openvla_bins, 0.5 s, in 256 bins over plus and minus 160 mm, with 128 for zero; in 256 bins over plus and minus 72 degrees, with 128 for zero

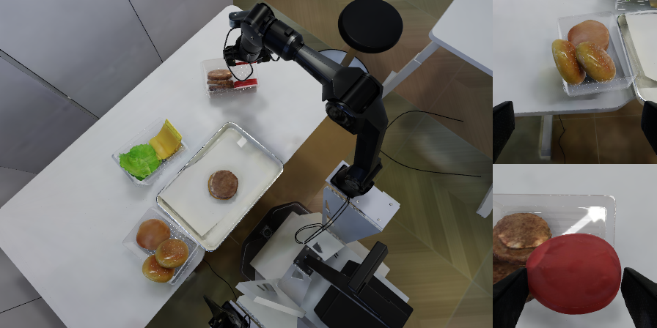R -3 -323 710, -13 -10 99, 98 -17 12, 75. L -124 358 520, -60 -36 71, 69 -69 23, 100. Camera 759, 1 -24 -97

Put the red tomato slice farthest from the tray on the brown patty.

132 219 102 146 101 94 178 128 128 128 128 128 128 255
